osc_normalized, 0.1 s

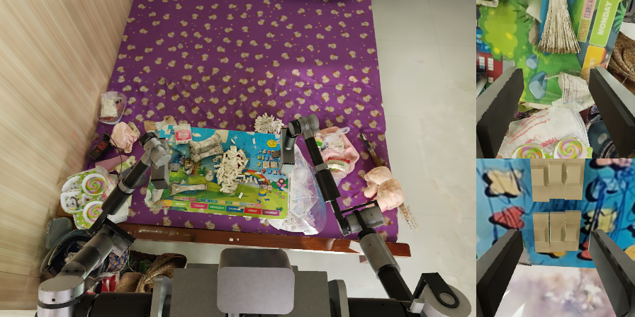R 572 -158 25, -1 -1 -100, 100 -1 -1, 38. L 457 286 141, 0 -1 -100, -100 -9 0, 36. Camera 20 29 1293, 41 0 -91, 2 -100 1

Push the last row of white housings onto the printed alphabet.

[-0.004, -0.002, 0.037, 0.000, 0.000, 0.000, 0.11, 0.000, 0.000, 0.000, 0.000, 0.000, 0.000, 0.12]
